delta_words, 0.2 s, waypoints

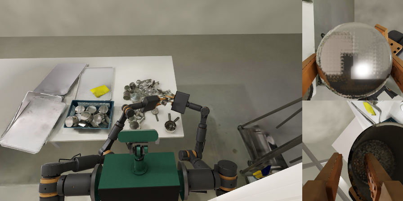R 130 1037 749, -90 9 42, -26 67 -70, 20. L 95 1049 726, 87 28 40, 31 -95 0, 59. Camera 1265, 1 82 57, 100 -2 0

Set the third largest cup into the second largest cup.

R right 0 close 18 L right 2 up 1 near 2 tipaway 0 close 11
